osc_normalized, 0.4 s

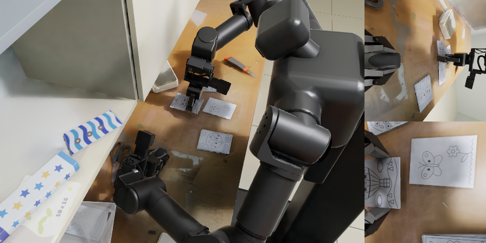R 330 -211 21, 11 0 -99, 6 100 1, 92. L 372 93 51, -17 -82 -54, -98 20 0, 33. Camera 114 711 962, 18 -65 -74, -96 -28 0

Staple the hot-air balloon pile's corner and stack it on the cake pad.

[-0.012, 0.263, 0.037, 0.053, 0.026, 0.056, -0.50, 0.000, 0.000, 0.000, 0.000, 0.000, 0.000, 0.82]
